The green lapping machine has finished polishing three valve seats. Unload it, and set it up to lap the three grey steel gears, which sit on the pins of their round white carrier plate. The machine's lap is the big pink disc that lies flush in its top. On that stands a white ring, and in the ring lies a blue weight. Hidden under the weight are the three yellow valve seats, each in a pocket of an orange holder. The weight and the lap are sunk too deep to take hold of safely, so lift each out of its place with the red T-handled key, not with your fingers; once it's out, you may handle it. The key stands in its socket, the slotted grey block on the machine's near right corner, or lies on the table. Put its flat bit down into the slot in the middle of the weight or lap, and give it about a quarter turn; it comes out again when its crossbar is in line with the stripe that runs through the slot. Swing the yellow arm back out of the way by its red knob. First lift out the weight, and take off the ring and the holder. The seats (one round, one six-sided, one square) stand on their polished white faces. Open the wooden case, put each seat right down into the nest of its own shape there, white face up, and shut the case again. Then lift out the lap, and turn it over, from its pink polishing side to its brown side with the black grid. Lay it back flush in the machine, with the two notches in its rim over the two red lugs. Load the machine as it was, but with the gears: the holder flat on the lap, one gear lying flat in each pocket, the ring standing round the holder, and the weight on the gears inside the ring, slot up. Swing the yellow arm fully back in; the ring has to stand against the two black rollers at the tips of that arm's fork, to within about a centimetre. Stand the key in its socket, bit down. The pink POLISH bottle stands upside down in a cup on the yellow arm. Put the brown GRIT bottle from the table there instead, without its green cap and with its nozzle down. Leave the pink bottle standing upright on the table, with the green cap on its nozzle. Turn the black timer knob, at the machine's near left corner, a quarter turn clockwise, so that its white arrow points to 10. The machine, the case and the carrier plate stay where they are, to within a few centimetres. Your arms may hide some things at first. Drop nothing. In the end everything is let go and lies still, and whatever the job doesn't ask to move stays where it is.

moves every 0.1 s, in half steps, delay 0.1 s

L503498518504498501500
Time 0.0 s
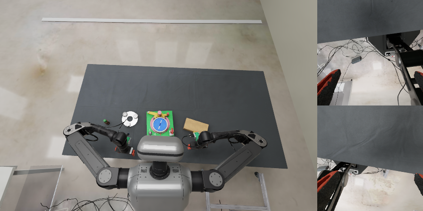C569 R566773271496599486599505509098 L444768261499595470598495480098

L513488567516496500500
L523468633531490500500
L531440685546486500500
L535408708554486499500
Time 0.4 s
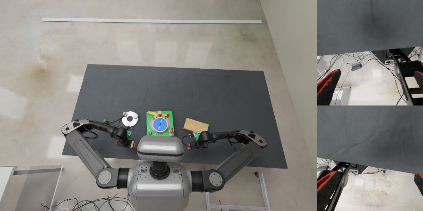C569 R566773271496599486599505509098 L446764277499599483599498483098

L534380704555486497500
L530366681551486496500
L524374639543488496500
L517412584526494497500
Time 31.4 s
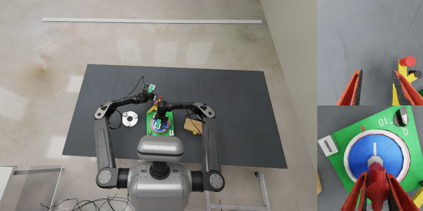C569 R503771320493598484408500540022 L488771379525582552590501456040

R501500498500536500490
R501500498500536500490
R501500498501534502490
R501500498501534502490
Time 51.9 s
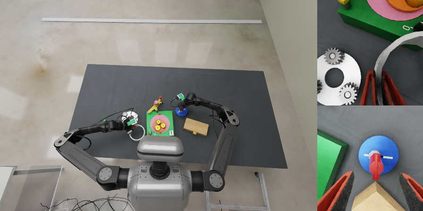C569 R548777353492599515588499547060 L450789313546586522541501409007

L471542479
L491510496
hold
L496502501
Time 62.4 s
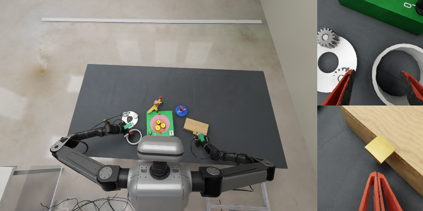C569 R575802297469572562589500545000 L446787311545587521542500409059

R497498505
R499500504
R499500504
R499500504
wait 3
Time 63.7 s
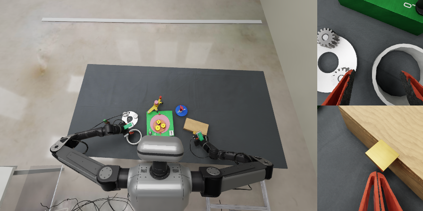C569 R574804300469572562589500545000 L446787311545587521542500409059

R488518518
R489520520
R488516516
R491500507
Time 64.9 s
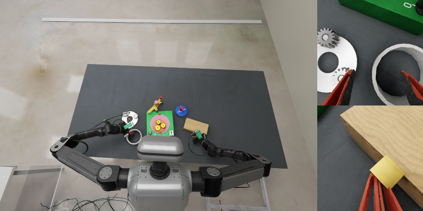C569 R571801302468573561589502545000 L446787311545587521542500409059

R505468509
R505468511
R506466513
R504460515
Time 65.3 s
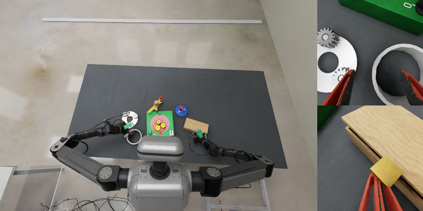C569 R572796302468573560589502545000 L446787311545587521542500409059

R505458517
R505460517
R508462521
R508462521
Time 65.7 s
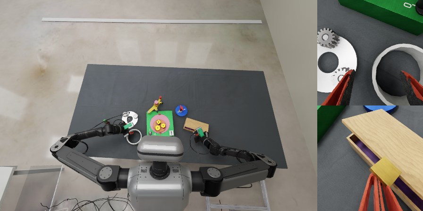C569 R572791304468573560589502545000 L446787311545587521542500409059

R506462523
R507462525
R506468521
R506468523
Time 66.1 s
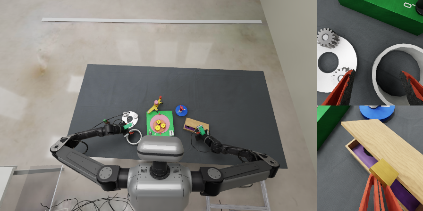C569 R573786307469573561589501545000 L446787311545587521542500409059

R509470525
R510468528
R511468530
R508470527
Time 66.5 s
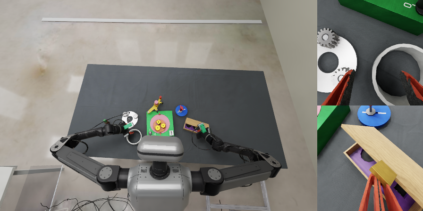C569 R574782310468573560589502545000 L446787311545587521542500409059

R508472529506500500500
R509474531
R510474535
R510474535
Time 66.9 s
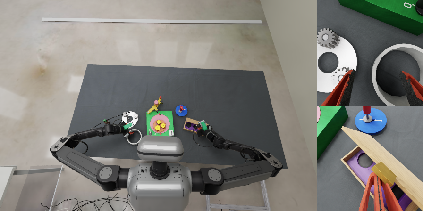C569 R575778314468573561589501545000 L446787311545587521542500409059

R508480527
R508484529
R511486530
R512484536
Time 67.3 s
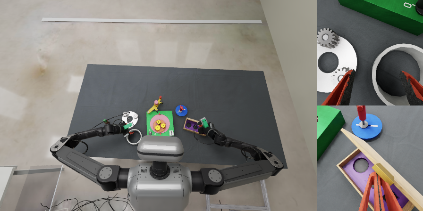C569 R577776318468572561589501545000 L446787311545587521542500409059

R513484538
R510486528
R510488528
R511492530
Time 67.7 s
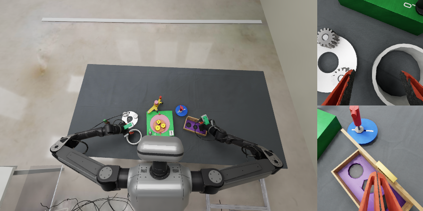C569 R578774323468572561589501545000 L446787311545587521542500409059

R513492538
R510492535
R509494533
R512496534
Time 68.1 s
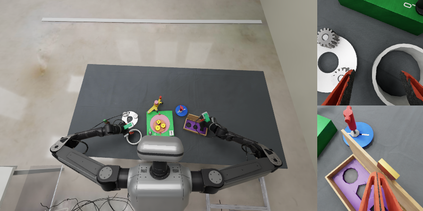C569 R580774328468572561589501545000 L446787311545587521542500409059

R511498532
R510498528
R507500525
R502498508
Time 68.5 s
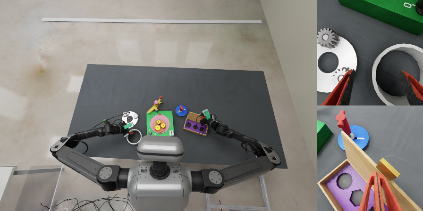C569 R582774333468572562589501545000 L446787311545587521542500409059

R500494492
R500494484
R500496485
R504488486500502500540
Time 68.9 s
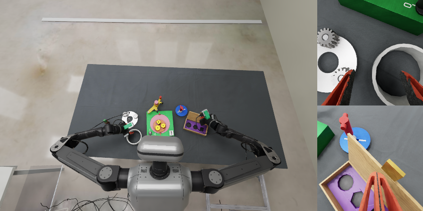C569 R580773332467571562589500547000 L446787311545587521542500409059

R503478487500502500540
R502472485500502500540
R503468487500502500528
R503468489500502500515
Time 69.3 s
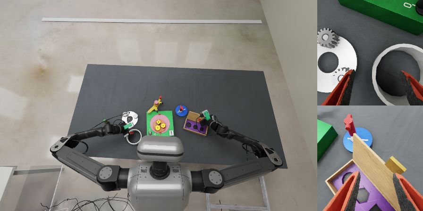C569 R580769329467572562589501546053 L446787311545587521542500409059

R505478495502502499506
R506488498
R506498498
R506498498
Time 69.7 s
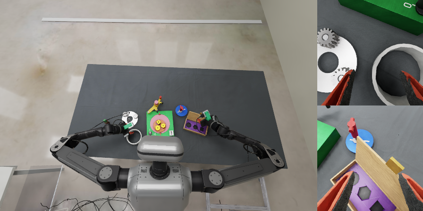C569 R579767328468571562589500546058 L446787311545587521542500409059

R506498498
R504498499
hold
R502504493496502499500
R503516472482508495500
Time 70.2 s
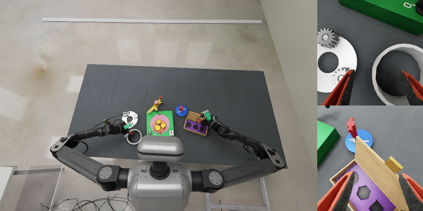C569 R580766328468572562589500546058 L446787311545587521542500409059

R503528445466512489500
R501530423456510485500
R499524413455506481500
R500514419462502482500
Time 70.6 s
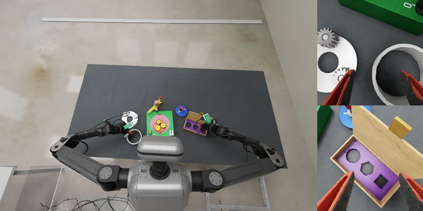C569 R583772315481588544593501537058 L446787311545587521542500409059

R496504447476498488500
R494500479491498496500
R493498498
R494500500
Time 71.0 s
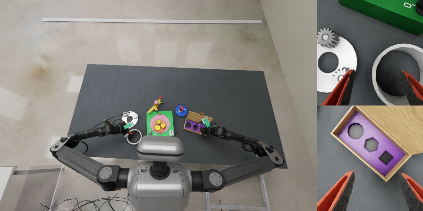C569 R584773306488594531593500537058 L446787311545587521542500409059

R494500500
R494500500
R496500499
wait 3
L511498503498502501500
L539492514496506501500
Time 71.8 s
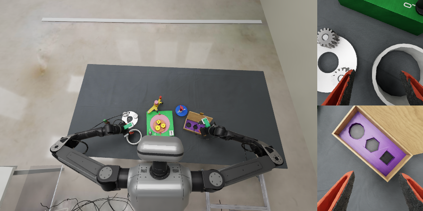C569 R583773306487594531593500537058 L446787311545587521542500409059

L580484527497514503500
L624472534497522503500
L649460529495528505500
L659450520496532509500
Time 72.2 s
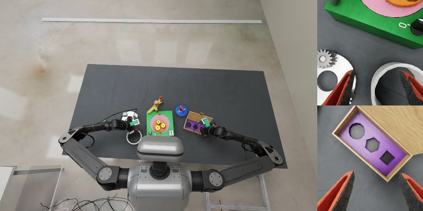C569 R583773306487594531593500537058 L459784315543589514535498406059

L654446507499534513500
L638448495500532515500
L607456489502526514500
L570470489503518510500
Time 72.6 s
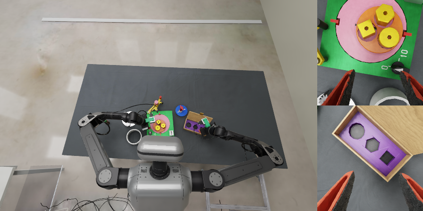C569 R583773306487594531593500537058 L484775317536593505517499402059

L535486492501508504500
L510496499
hold
hold
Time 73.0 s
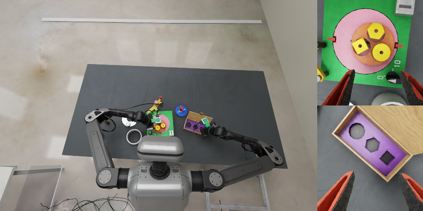C569 R583773306487594531593500537058 L491772316534594504512500401059

hold
L502504499501496502500
L504514499502488501500
L510526497506480498500
L518536489507474494500
L525538485507468490500
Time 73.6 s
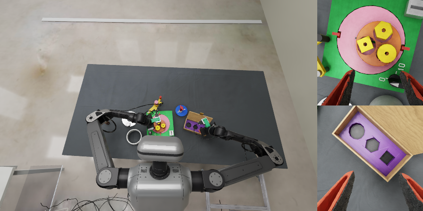C569 R583773306487594531593500537058 L491776317533594513528503404059

L529534484506464486500
L530526481506464484500
L528518482505466482500
L526510482503474482500
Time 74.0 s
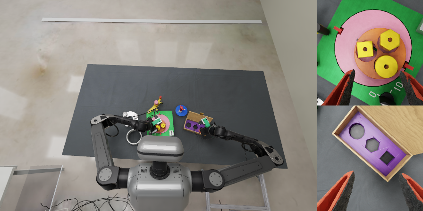C569 R583773306487594531593500537058 L496781316537589527554503416059

L519506486501484487500
L510500493501496496500
L507498496
L505498496
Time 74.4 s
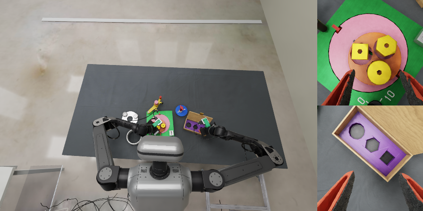C569 R583773306487594531593500537058 L497782314539587530560501420059

L505498496
L505498496
L505498496
L503498497
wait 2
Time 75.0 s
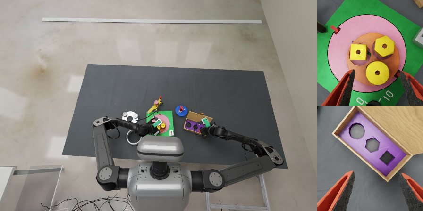C569 R583773306487594531593500537058 L498782314539587530560501420059

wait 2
L502512499
L502524499
L501528498
L499528498
L502530499
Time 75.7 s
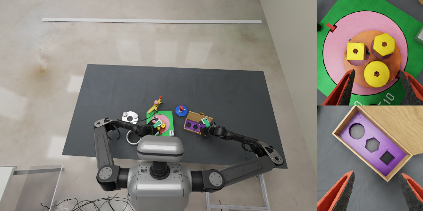C569 R583773306487594531593500537058 L498786313539587531559502419059

L500526500
L500524500
L499524502
L497520503
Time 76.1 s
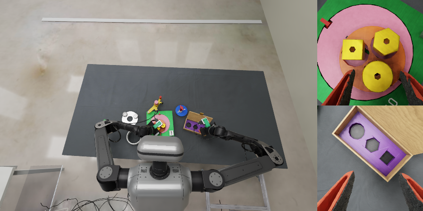C569 R583773306487594531593500537058 L498791313539587531559502419059

L496512501
L497508503
L497506503500498500494
L499504502498498499494
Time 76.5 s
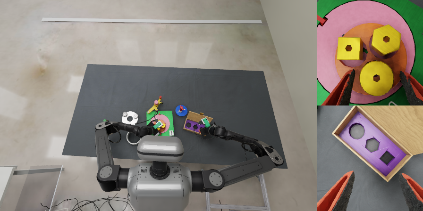C569 R583773306487594531593500537058 L498792313539587530559501419058

L499502504500498500488
L497502505500498500488
L497502503498498501488
L497502503500498500488
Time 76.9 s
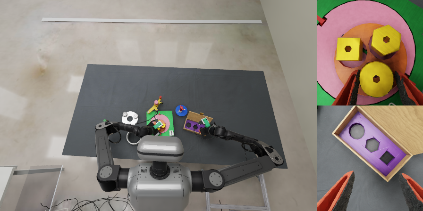C569 R583773306487594531593500537058 L499792313540587530559501419044

L499500502500500500488
L498500501500500500488
L498500501500500500494
L498502501500500500494
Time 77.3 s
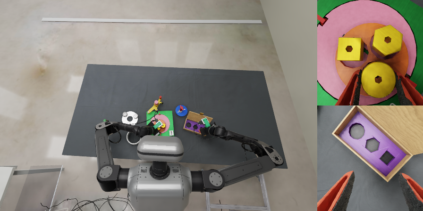C569 R583773306487594531593500537058 L499792313540587530560501420041

L498496501500500500494
L498490501500500500504
L500484500
L503478497
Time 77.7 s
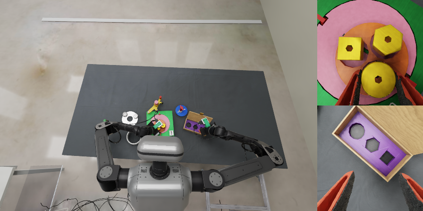C569 R583773306487594531593500537058 L498792313540587530560500420041

L504470499
L504466499
L502464501
L504464499
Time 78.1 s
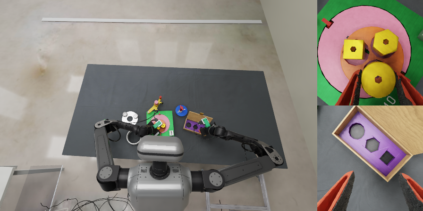C569 R583773306487594531593500537058 L498787313539587530560500420041

L504466499
L504478499
L504490499
L503496497
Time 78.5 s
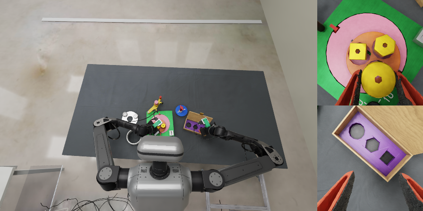C569 R583773306487594531593500537058 L498783314539587530560501420041

L503496497
L503496497
L505496496
L503498497
L504498499
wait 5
L498498499498500501500
L493494496492498502500
L486486494487496504500
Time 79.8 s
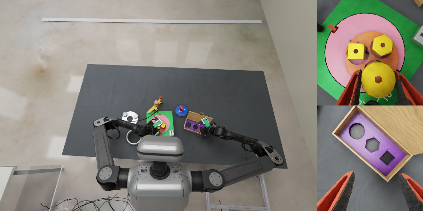C569 R583773306487594531593500537058 L498782312539588528560499420041

L479478491482494503500
L474470489478492504500
L467464486473488508500
L464454483471486508500
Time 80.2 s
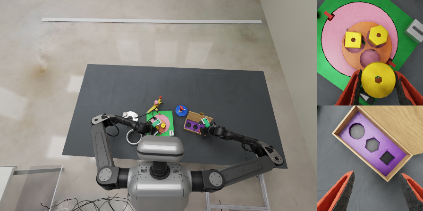C569 R583773306487594531593500537058 L494777308534593514564488424041

L463446479471484506500
L462442477471482506500
L464438475471480506500
L470438473472480506500
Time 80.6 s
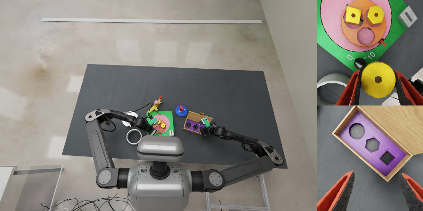C569 R583773306487594531593500537058 L488768302529596499571477433041

L475442476474482505500
L481450478478484504500
L486460485484486502500
L490476493492490502500
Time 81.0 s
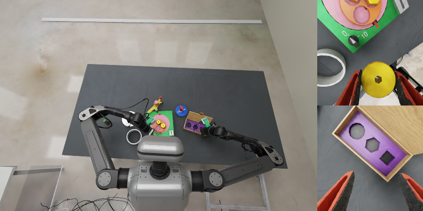C569 R583773306487594531593500537058 L484756296526595485579470446041

L494490500496494501500
hold
hold
hold
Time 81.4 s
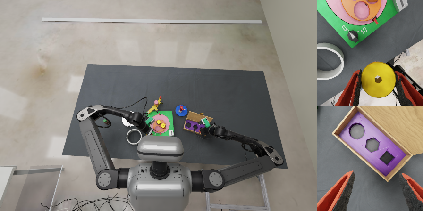C569 R583773306487594531593500537058 L484755295526595484580470448041

hold
L498500501496496499500
L495504491487490499500
L490508480476482503500
L486508471462474504500
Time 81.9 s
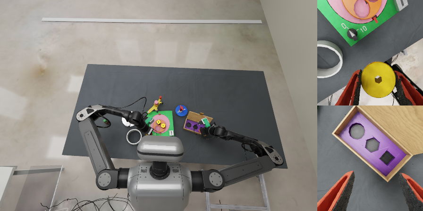C569 R583773306487594531593500537058 L482755294526594478583466456041

L486506464449466504500
L486502464441458504500
L488496464435454506500
L491488469429450505500
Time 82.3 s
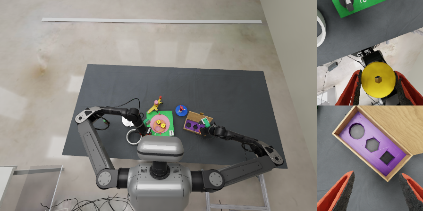C569 R583773306487594531593500537058 L480755287531583455591459488041

L496480478422446505500
L500474492421444506500
L502470506420444504500
L500468521424446503500
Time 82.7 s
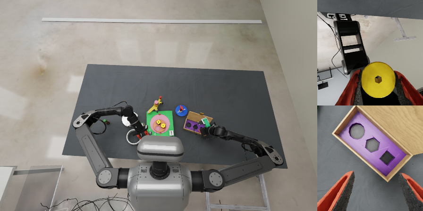C569 R583773306487594531593500537058 L481750283550553432587471541041

L496472537426448502500
L493474548430452503500
L490482553436456501500
L487488551444462501500
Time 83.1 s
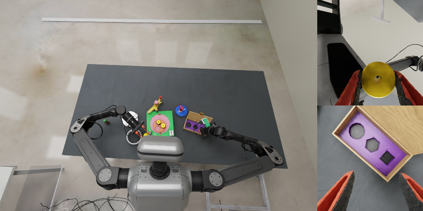C569 R583773306487594531593500537058 L481743290573520435566502575041

L484494548454468500500
L486496537467476501500
L490498524479486500500
L496498509489494499500
